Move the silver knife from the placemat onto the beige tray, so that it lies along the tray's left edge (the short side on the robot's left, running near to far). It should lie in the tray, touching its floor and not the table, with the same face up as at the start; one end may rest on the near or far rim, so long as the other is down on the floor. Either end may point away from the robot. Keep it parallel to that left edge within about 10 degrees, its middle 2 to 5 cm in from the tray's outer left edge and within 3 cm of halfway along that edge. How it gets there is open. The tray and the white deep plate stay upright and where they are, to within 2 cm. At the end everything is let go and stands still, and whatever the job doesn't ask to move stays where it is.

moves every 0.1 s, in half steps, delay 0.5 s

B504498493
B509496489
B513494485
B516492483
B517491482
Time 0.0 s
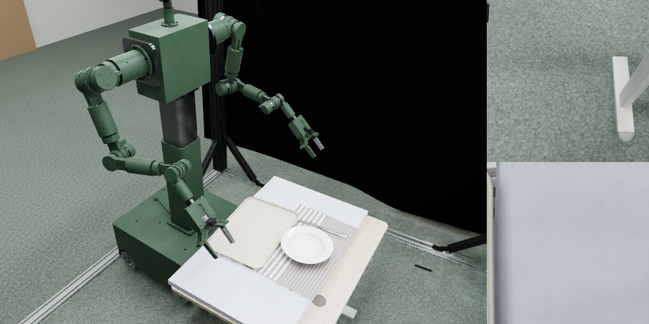C535 R489794524557571459440502420086e375742598 L602804702559569459445498417087e491744785 E500556

B517491482
B518491481
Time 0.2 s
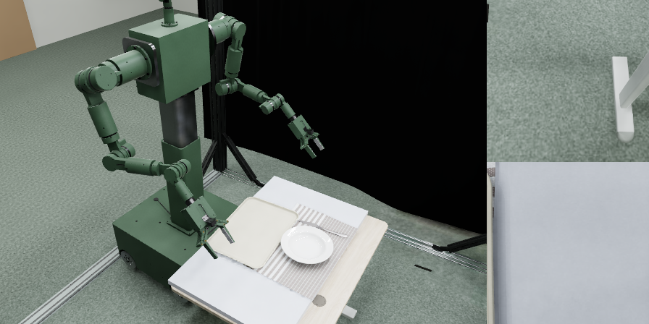C535 R489794523557571458439502420086e375742598 L602804701559569458444498417086e492744785 E500556

B518491481
B518491482
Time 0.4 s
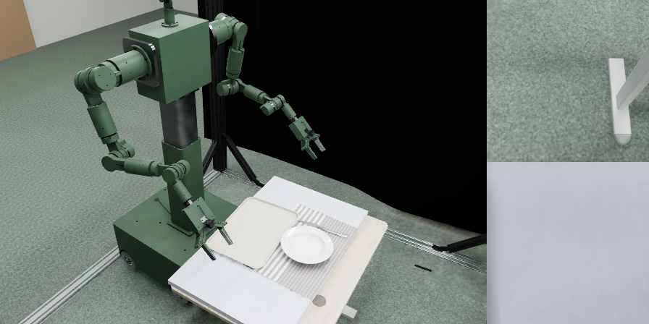C535 R487794521556571458438502421086e374742597 L603804697558569458443498418086e494744782 E500556

B518491482
B517492482
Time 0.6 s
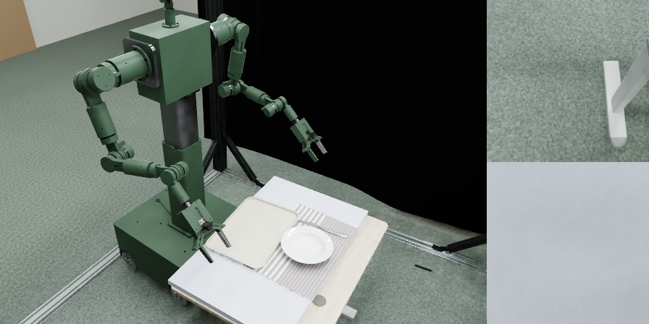C535 R485794518556571457437502422086e374742596 L604804692558569457442498419086e496744779 E500556

B517492481
B517492481
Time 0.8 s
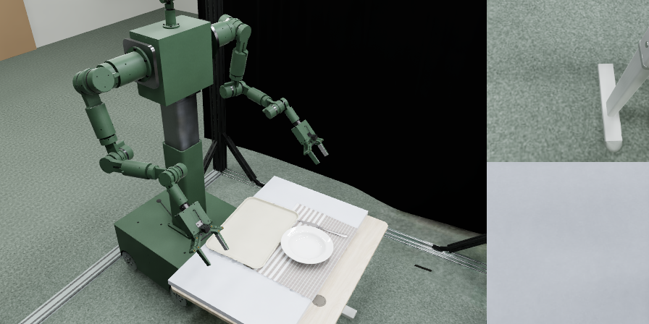C535 R483794514555571456436502424086e373742594 L605804686557569456440498420086e498744775 E500556

B517491481
B517491481
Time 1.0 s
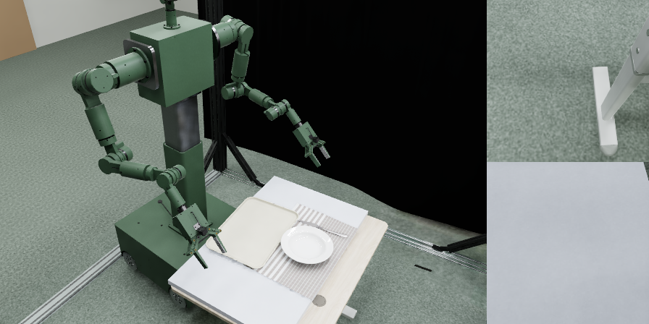C535 R481794511554571455434502425086e372742593 L606804681556569455439498421086e501744771 E500556

B517491481
B518491482
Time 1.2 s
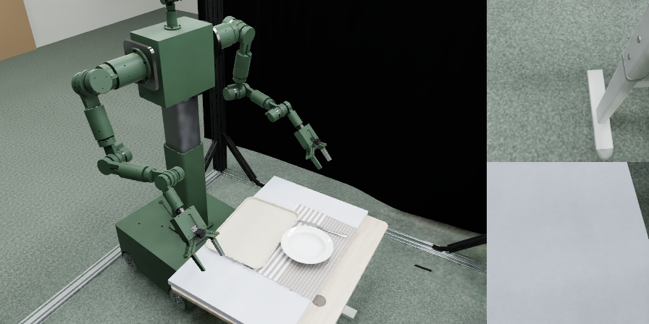C535 R479794507553571454433502426086e372742591 L607804675555569454438498422086e503744768 E500556

B518491482
B518492482
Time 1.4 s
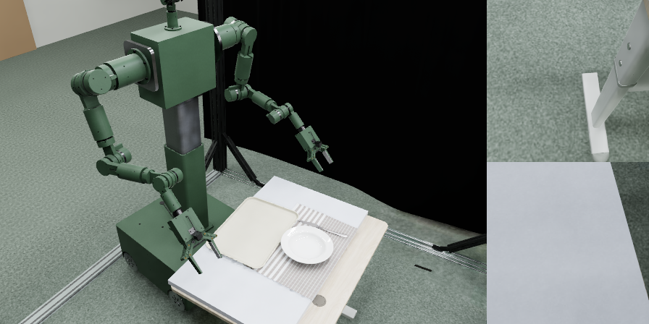C535 R477794504553571453432502427086e371742590 L607804670554569453436498423086e506744764 E500556

B518492481
B517492481
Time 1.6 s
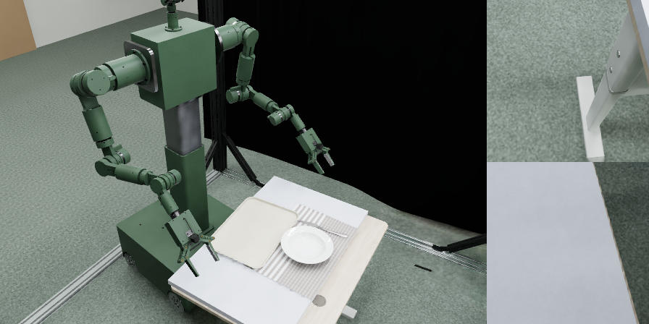C535 R474794501552571452430502428086e370742589 L608804664554569452435498424086e508744760 E500556

B517491481
B517491481
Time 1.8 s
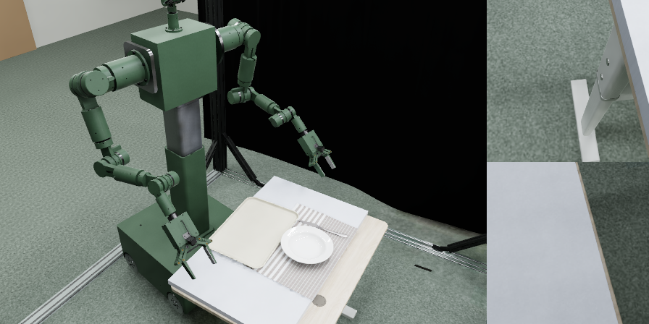C535 R472794498551571451429502429086e369742587 L608804659553569451434498425086e510744756 E500556

B517491482
B518491482
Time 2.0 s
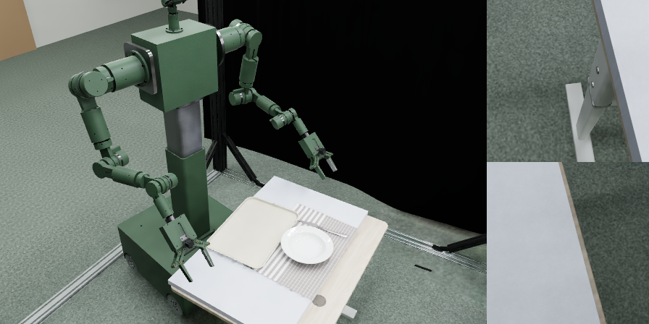C535 R470794495550571450428502431086e368742586 L609804653552569450432498426086e512744753 E500556

B518492482
B518492482
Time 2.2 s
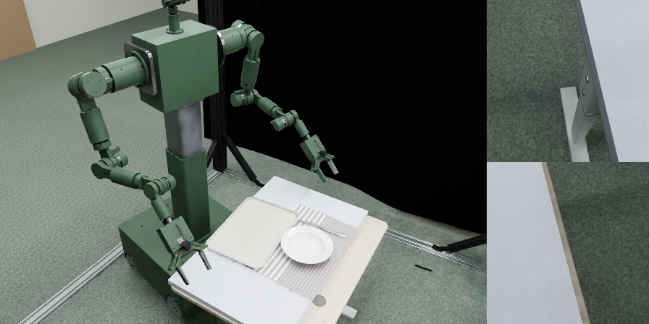C535 R467794492549571449427502432086e368742585 L609804648551569449431498428086e514744749 E500556

B517492481
B517491481
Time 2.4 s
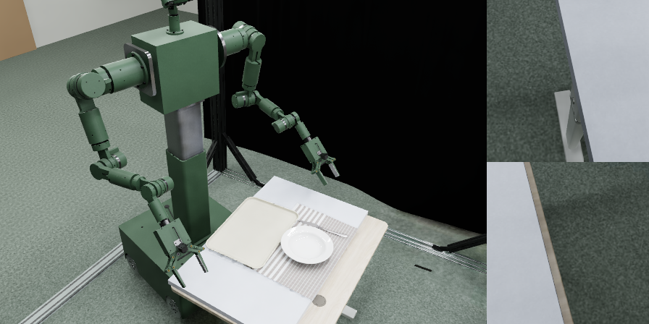C535 R465794489548571449426502433086e367742583 L609804642550569448430498429086e516744745 E500556

B517491481
B517491481
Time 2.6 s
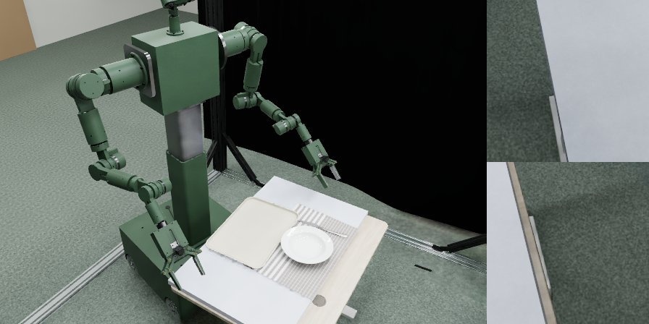C535 R462794486547571448425502434086e366742582 L609804637549569447429498430086e518744741 E500556

B518492481
B518492481
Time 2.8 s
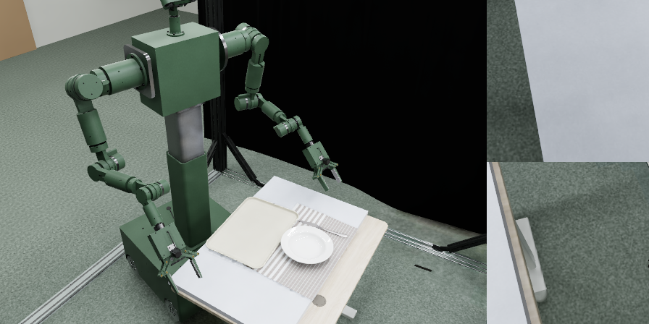C535 R460794483547571447423502436086e365742581 L609804631548569446427498431086e520744737 E500556

B518492481
B518492482
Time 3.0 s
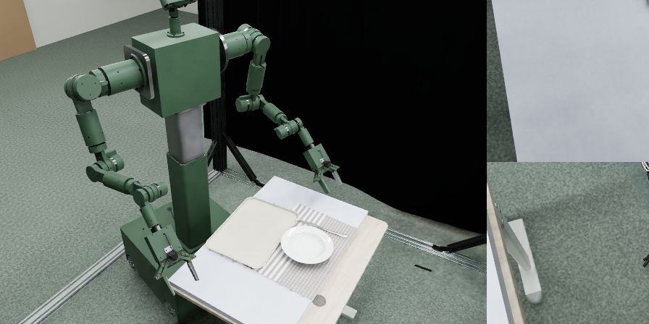C535 R457794480546571446422502437086e364742580 L609804626547569446426498433086e521744733 E500556

B517491482
B517491482
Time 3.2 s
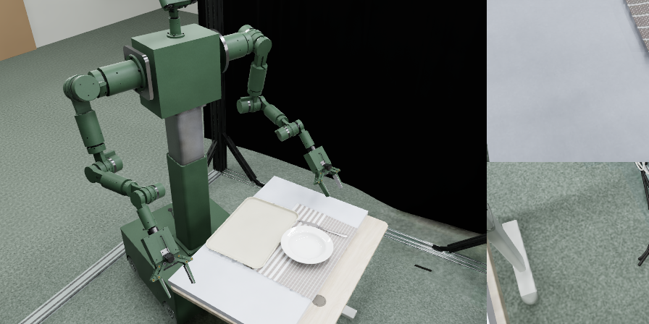C535 R454794477545571445421502439086e363742578 L609804620546569445425498434086e523744729 E500556

B517491482
B518492481
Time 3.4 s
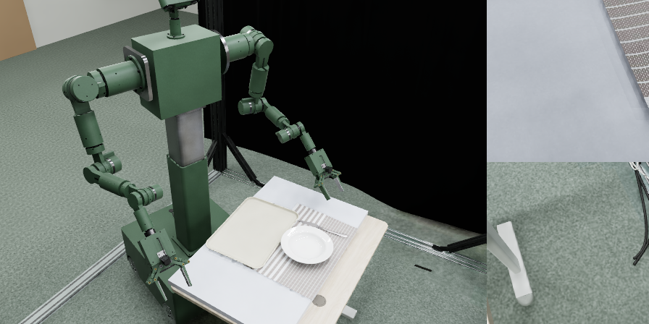C535 R451794474544571445420502440086e362742577 L609804614545569444424498435086e525744725 E500556

B518492481
B518492481
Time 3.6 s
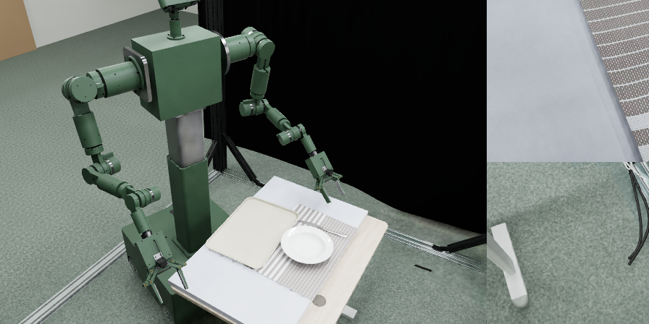C535 R449794471543571444419502441086e361742576 L608804609544569443423498437086e526744721 E500556

B518492482
B513494487
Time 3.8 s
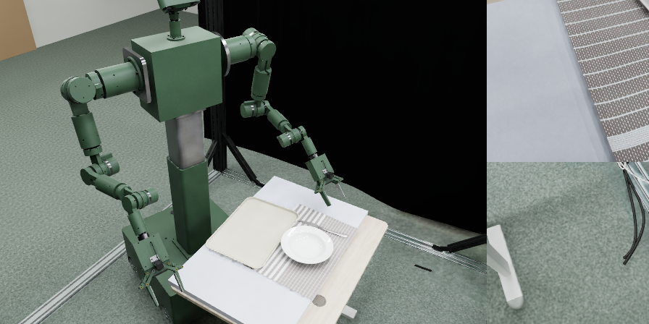C535 R446794469542571443418502443086e360742575 L608804603543569442422498438086e528744717 E500556

B508496492
hold
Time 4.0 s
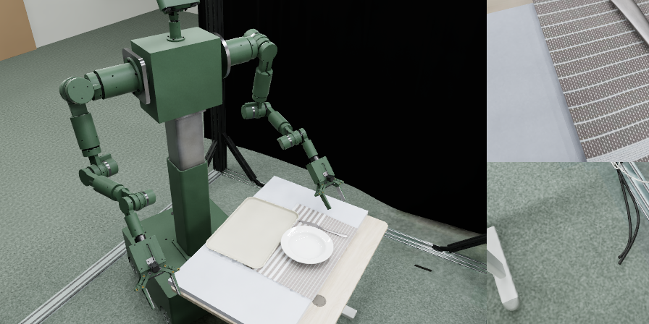C535 R443794466541571442417502444086e359742573 L607804598542569442421498439086e529744713 E500556

hold
hold
